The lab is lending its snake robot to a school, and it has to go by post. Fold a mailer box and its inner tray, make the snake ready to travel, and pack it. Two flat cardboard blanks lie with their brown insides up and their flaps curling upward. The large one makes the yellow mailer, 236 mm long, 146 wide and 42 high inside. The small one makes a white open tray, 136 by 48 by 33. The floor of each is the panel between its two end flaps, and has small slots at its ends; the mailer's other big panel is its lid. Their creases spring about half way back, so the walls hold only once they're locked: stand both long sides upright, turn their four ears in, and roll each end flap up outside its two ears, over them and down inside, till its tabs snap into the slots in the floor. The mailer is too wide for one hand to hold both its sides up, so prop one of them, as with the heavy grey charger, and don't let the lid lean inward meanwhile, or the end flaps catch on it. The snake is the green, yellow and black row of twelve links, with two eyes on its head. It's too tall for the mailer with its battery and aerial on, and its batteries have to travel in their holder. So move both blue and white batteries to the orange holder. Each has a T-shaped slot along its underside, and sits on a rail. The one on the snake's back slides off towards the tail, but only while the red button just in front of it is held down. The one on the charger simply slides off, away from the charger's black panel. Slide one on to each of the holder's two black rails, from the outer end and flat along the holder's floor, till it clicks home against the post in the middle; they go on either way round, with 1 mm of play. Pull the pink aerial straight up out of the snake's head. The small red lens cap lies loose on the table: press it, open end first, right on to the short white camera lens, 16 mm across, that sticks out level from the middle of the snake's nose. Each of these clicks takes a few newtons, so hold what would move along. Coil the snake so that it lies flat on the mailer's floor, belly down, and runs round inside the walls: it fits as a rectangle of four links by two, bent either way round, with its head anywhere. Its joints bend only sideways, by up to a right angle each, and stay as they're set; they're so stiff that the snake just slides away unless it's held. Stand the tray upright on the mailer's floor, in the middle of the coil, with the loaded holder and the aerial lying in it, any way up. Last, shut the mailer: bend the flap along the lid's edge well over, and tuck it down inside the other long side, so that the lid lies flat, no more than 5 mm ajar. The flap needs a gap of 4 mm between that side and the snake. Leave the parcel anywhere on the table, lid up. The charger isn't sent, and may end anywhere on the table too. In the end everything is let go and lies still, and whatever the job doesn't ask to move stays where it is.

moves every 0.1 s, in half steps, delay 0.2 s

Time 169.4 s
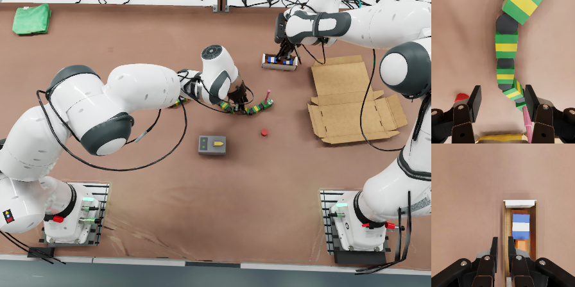C570 R566756440469595501511503599015e620630344 L531763387537593495512501599056e430643323

R485440392504498514500
R485442392504498512500
R487446394506498512500
R487448394506496512500
R489450394506496512500
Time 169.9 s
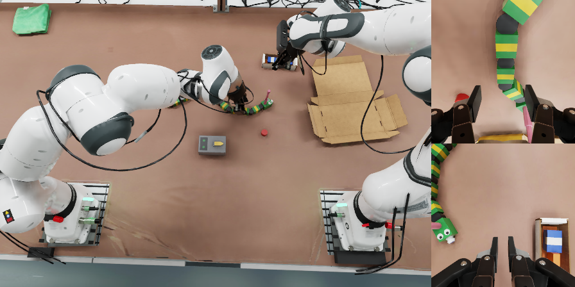C570 R559749424457590500508503600015e623620334 L531763387537593495512501599056e430643323

R493452402506498508500
R497456408506498508500
R500458416504498506500
R502462426504500504500
R506466436504500502500
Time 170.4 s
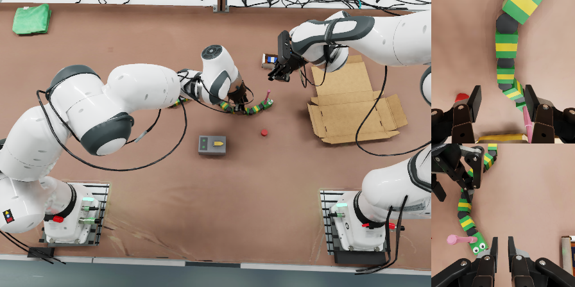C570 R553743408447585500504502600015e624613324 L531763387537593495512501599056e430643323

R506470444504500502500
R508472452
R510476462504500500500
R510482466
R510486470502500500500
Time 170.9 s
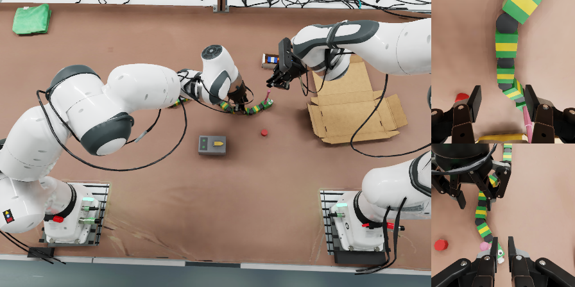C570 R551741400444583501503501600015e623610318 L531763387537593495512501599056e430643323

R510490470
R510492472502500500500
R510496470
R514496472
R516496476
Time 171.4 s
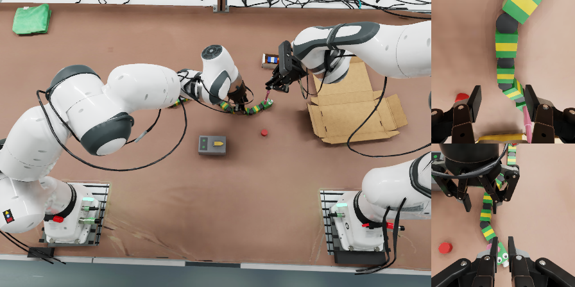C570 R550741398442582501503501600015e622609317 L531763387537593495512501599056e430643323

R516496478
R516496478
R516496478
R516496478
R516496480
R512496486
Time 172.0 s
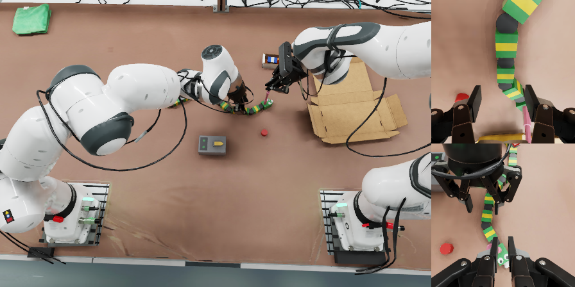C570 R550741396442581501503501600015e622609315 L531763387537593495512501599056e430643323

R506496492
R502496500
R498494506
R494492512
R494492512
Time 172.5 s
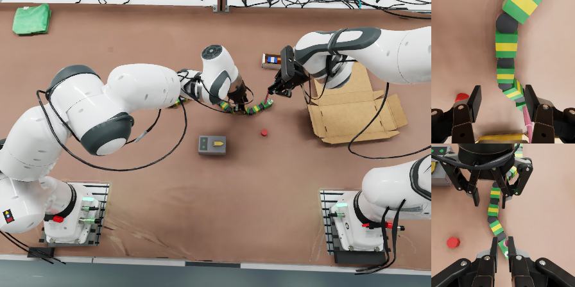C570 R553741393444583501503501600015e622608312 L531763387537593495512501599056e430643323

R494492510
R494494510
R494496508
R496498504
hold
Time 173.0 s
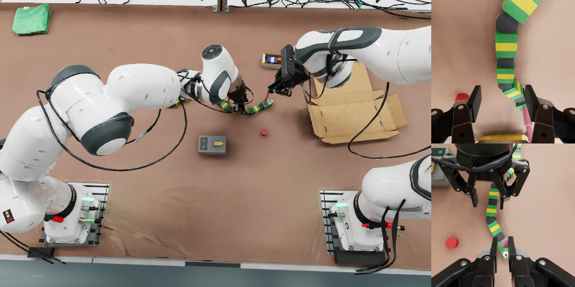C570 R552740394444583502503500600015e622608312 L531763387537593495512501599056e430643323

hold
hold
hold
R498520500498500502529 L500516502
R498536498498500502529 L500528502
R498548498498500502527 L500536502
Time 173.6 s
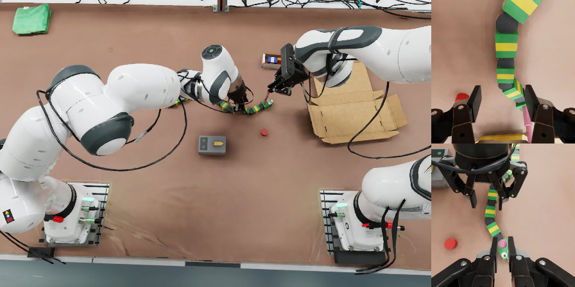C570 R552740395443582502503500600016e622608313 L531763387537593495512501599056e430643323

R500544500500498500513 L502530502
R500544504 L506528502
R498540506 L510522504
R498536508 L510520504504502494500
R496534508 L510520506504502494500
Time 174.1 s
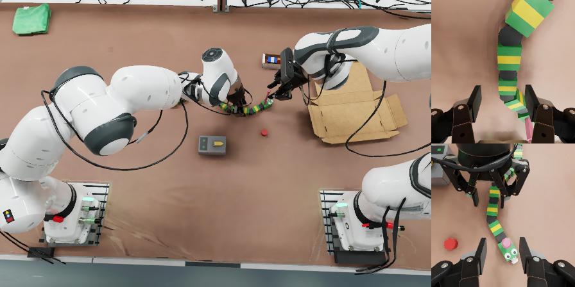C570 R552745393443582500503502600044e622609316 L529768386535593494512502599056e430645324

R494532508 L508520506504502494500
R494532508 L508520506
R494532508 L508518506
R494526508 L510514504
R494520506 L510508504
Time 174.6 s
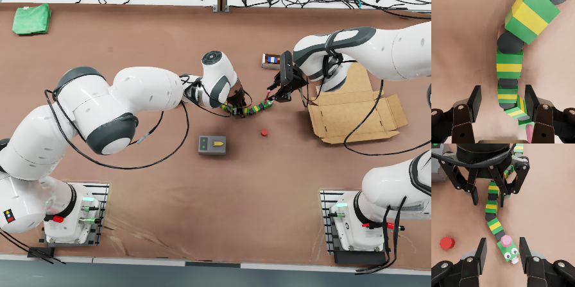C570 R553749393443582500503502600044e623611320 L529771386536593494512501599056e431647325

R494516506 L510506504
R494514506 L510504504
R494512506 L508504502
R494512506 L506504502
R494512504 L504502500
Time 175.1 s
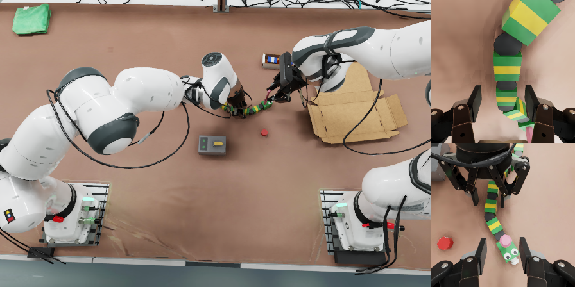C570 R552750394443582501503502600044e623612322 L530772387537593495513500599056e431648325

R496510502
R496506502
hold
hold
hold
